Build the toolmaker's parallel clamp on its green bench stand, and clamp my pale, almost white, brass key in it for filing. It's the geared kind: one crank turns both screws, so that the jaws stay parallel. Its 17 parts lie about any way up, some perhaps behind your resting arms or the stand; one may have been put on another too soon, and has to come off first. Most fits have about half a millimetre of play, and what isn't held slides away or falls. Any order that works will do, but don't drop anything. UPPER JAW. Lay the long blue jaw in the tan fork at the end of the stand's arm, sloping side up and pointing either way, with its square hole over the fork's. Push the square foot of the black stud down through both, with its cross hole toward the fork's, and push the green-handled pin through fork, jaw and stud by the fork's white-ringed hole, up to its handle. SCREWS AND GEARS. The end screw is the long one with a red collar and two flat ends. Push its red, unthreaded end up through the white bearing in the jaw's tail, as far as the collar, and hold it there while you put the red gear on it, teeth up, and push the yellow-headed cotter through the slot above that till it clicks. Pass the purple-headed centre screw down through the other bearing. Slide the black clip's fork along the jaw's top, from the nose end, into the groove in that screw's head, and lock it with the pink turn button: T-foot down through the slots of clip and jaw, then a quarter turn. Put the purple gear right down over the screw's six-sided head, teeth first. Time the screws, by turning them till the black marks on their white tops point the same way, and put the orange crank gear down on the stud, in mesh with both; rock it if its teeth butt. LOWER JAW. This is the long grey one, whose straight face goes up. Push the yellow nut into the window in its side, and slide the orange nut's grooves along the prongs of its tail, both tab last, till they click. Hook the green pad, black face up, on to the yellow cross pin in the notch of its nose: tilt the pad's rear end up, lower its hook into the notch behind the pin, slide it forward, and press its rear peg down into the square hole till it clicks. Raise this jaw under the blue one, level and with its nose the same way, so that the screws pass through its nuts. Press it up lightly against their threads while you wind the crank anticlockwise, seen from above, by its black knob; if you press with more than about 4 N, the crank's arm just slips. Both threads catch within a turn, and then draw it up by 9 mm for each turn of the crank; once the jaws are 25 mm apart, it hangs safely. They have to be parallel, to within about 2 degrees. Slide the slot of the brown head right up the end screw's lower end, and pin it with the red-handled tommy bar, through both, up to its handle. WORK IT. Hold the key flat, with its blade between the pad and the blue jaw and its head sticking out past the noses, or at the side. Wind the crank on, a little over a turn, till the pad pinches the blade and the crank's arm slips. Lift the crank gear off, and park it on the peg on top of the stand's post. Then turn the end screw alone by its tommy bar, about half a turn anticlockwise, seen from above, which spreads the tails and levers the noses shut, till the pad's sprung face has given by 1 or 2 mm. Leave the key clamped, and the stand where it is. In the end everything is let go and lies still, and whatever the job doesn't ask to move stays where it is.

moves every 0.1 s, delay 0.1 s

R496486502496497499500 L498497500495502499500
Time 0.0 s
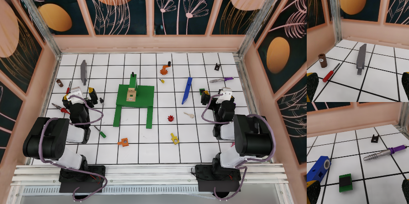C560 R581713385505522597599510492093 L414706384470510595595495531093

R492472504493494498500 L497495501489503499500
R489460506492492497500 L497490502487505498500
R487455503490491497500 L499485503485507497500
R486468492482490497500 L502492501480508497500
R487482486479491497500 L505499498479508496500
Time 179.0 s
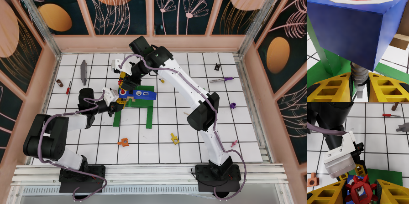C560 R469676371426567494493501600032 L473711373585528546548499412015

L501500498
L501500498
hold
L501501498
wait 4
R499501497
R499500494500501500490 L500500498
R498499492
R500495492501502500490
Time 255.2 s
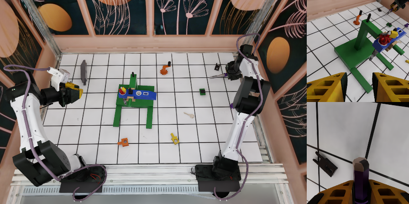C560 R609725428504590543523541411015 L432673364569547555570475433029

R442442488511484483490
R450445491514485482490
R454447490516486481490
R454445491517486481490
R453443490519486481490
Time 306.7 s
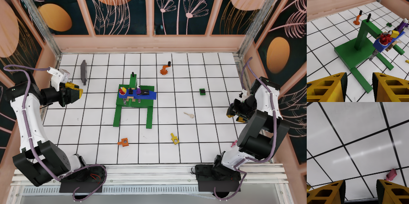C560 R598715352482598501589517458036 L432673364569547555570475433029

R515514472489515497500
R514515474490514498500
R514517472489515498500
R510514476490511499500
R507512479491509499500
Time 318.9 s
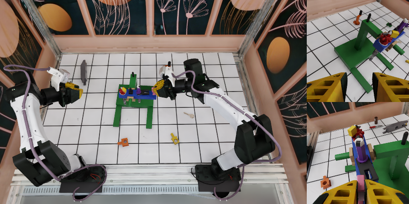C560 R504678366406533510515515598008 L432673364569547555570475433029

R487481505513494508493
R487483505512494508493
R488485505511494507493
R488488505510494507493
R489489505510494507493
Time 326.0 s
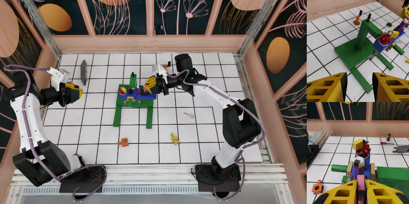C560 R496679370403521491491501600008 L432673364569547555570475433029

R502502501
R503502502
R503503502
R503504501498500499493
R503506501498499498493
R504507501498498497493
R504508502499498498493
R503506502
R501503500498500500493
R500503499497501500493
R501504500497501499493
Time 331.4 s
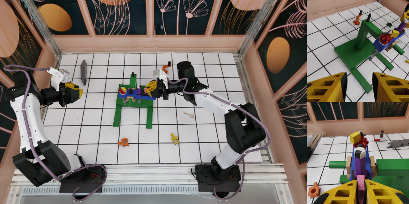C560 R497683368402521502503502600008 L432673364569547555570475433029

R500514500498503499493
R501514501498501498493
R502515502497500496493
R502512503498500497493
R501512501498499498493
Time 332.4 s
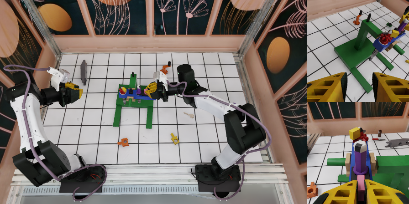C560 R497685368402520505505501600008 L432673364569547555570475433029

R499502501499500499493
R500502502
R500503502
R500503502
R499502502
R499503502
R500503502
R500502502
R500502502
R499502501
R499502501
R499502501
R500502502
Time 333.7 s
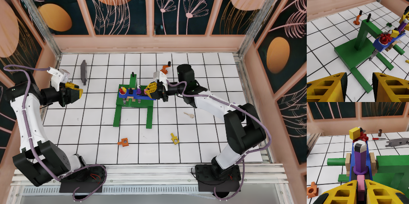C560 R497685368402521505505502600008 L432673364569547555570475433029

R500502501
R500502501
R500502501
R500501501501501501493
R500501501501508501493
R500501501501515501493
R501502501500521501493
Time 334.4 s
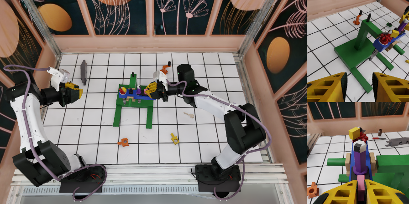C560 R497685368402521506507502600008 L432673364569547555570475433029

R501501502500525501493
R501500502499526501493
R502500502498527501493
R502500503498527502493
R503501502498527502493
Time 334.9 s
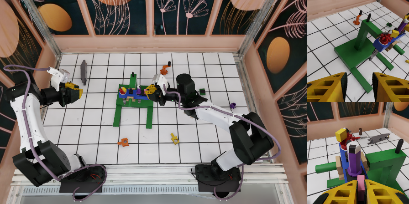C560 R496685368408522533534500594008 L432673364569547555570475433029

R503502502498527503493
R504502502499527502493
R505502502499527503493
R505502501499527503493
R505502501499527503493
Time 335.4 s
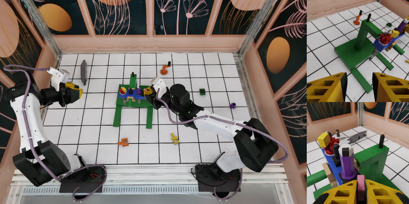C560 R495685368423522559561500579008 L432673364569547555570475433029

R506502501499526503493
R507502501499526503493
R506502501499526503493
R506501500499526503493
R505500500499526503493
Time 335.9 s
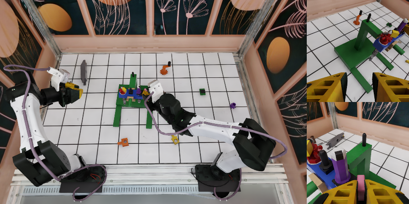C560 R494685368445521581582501557008 L432673364569547555570475433029

R505500500499525503493
R505501500499525503493
R506501500499525503493
R506501500499525503493
R506501499499525502493
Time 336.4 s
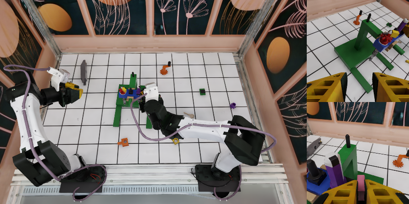C560 R493685369472521594596501529008 L432673364569547555570475433029

R506501499500525502493
R506501499500525503493
R506502499500525503493
R506502499500518503493
R506502498500510503493
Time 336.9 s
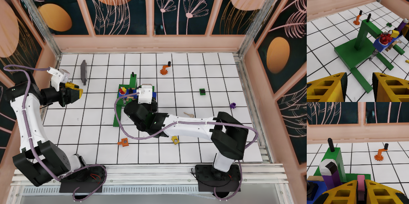C560 R493685370502521598600500498008 L432673364569547555570475433029

R505502498500504504493
R504502498500502502493
R502502498
R502502498
R501502498
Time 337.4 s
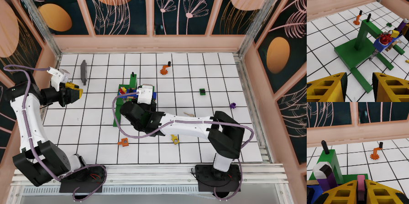C560 R494685370507520598600503492008 L432673364569547555570475433029

R501502498
R501500500500501500514
R502498502500501500510
R502498502500501501507
R498494502501500504500
R498494501501500504500
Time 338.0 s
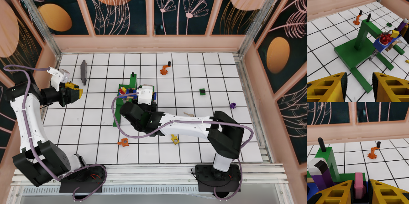C560 R495686370508521597600500491018 L432673364569547555570475433029

R498494501501500504500
R497494501501500504500
R497495501501500504500
R497495501501500504500
R497495501501500504500
R497495501501500504500
R498495501501500503500
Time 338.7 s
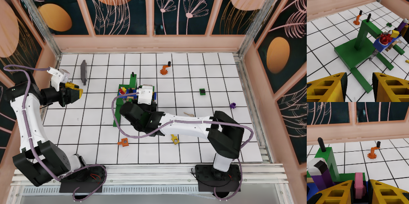C560 R495686370509521597600500491018 L432673364569547555570475433029

R498495501501500503500
R498496501
R498496501
R498496501
R498496501
R498496501
R499496501
R499497501
R499497501
R499497501
R499497501
R500497501
R500498500
hold
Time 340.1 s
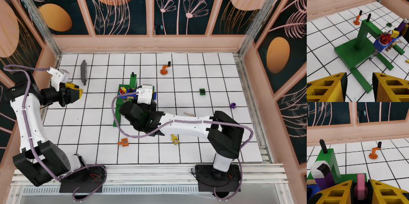C560 R494685370508521597600501491017 L432673364569547555570475433029

hold
hold
R505498486499500501500
R509497471499501503500
R513496464
R527498464499504503500
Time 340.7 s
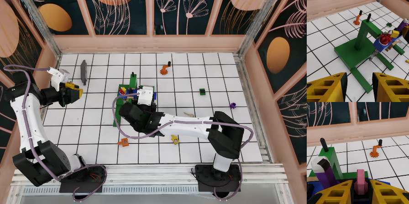C560 R494686367507522597600505492017 L432673364569547555570475433029

R544500473499507505500
R555505480499510504500
R560512484498511502500
R560514489498511501500
R562516492497512500500
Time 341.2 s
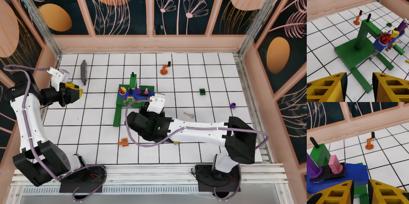C560 R504685359509526596597519486017 L432673364569547555570475433029

R563515495496512499500
R562516498495512499500
R558519498494511498500
R556522500492511498500
R554524501491511497500
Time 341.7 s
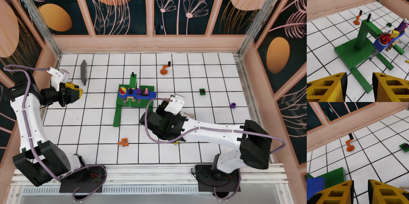C560 R523689360521530593592527471017 L432673364569547555570475433029

R553524502490511497500
R552525502489511496500
R551525503488511496500
R550525503487510496500
R549526503487511496500
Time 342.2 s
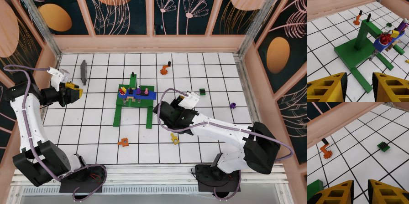C560 R540694366535539585583528453017 L432673364569547555570475433029

R547526504487511496500
R544525503486510496500
R544527503485509495500
R543530503484509495500
R540531503484509495500
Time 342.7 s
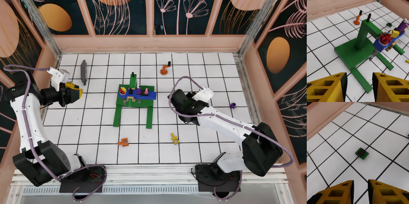C560 R558700373548549572571526435017 L432673364569547555570475433029

R539530503485509496500
R538527505487509498500
R536523506488509499500
R535522506489510499500
R534521507490510500500
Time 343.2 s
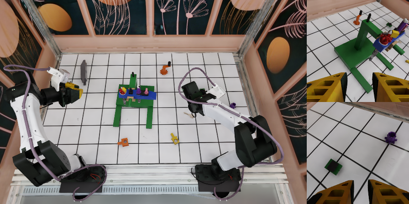C560 R575710377560558554558515420017 L432673364569547555570475433029

R533519507491510500500
R535520504491510501500
R534520503491510501500
R532519501491509501500
R521514500492506500500
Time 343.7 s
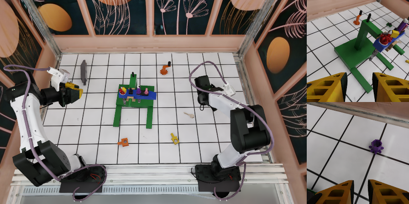C560 R591717381567564537541510409017 L432673364569547555570475433029

R517513498493504500500
R515512496493504500500
R516512495493504500500
R515511495493504500500
R511510495494503500500
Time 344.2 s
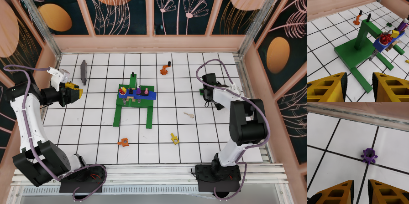C560 R599722382569567528532507405017 L432673364569547555570475433029

R509509495494502500500
R508508494494502500500
R508508494494502500500
R508508494494502499500
R507508493494501499500
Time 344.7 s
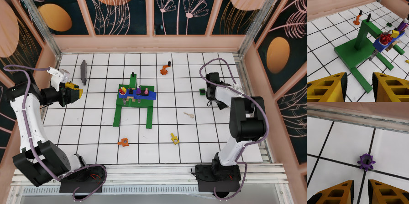C560 R602724382569568524527505404017 L432673364569547555570475433029

R505507492494501499500
R503505493495500499500
R501504493495499499500
R501504494495499499500
R501504493495499499500
R501504493495499499500
R501503494496499499500
R501503494496500499500
R501503494496500499500
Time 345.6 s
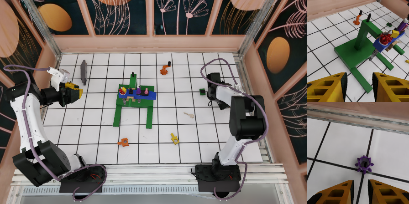C560 R604725382570568522526504404017 L432673364569547555570475433029

R501502495
R501501496
R500500496
R500500496
R500500497
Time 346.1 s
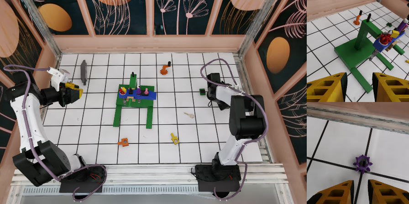C560 R604725381570569521526502404017 L432673364569547555570475433029

R500499499
hold
hold
hold
hold
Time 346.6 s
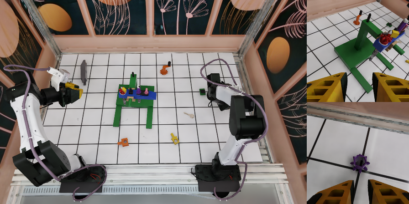C560 R604726381570569519526500404017 L432673364569547555570475433029

R505504502501501500533
R508508503501501500533
R511512505501501500517
R512514506
R510512507503500500500
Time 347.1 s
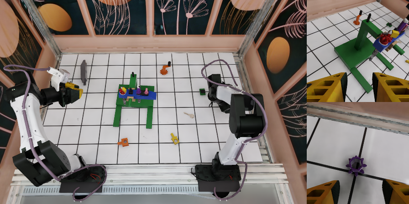C560 R606728380570569516525497403050 L432673364569547555570475433029

R507509507504499500500
R507510506504499500500
R507512505503499500500
R507514503
R507514502
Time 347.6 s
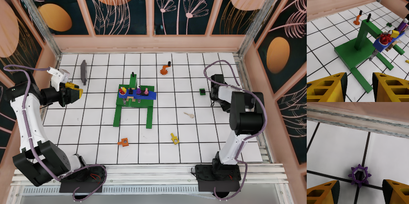C560 R609731382571569517524499403050 L432673364569547555570475433029

R506512502
R506512502
R505512502
R504512501
R502510501
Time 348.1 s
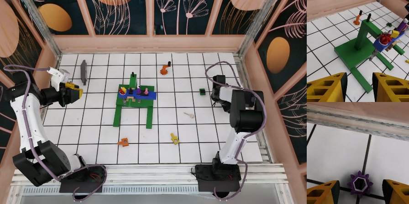C560 R612733383571568517524499403050 L432673364569547555570475433029

R501508500
R500507500
R499507499
R499507499
R499507499
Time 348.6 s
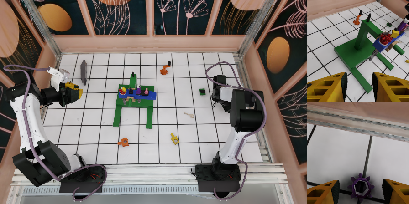C560 R613734383571568517524499403050 L432673364569547555570475433029

R499506500
R499504502
R499502502
R499501501
hold
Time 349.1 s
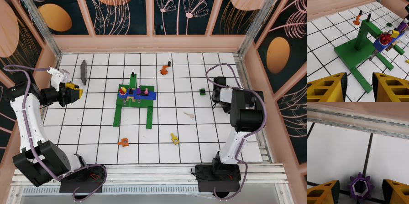C560 R613735383571568519525501403050 L432673364569547555570475433029

hold
hold
hold
R500500499500500500460
R500500499500500500460
